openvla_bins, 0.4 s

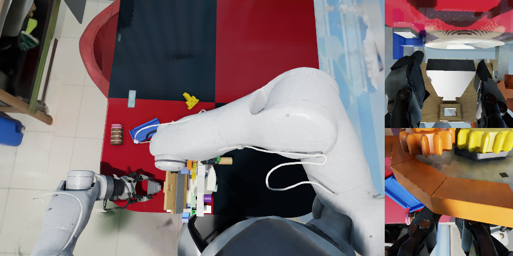R -54 110 825, -1 25 97, -3 97 -25, 13. L -158 220 906, 76 16 62, 0 -97 25, 54. Camera 994, 0 -22 -97

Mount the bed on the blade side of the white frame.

129 128 129 127 128 129 0 128 128 128 128 128 128 29
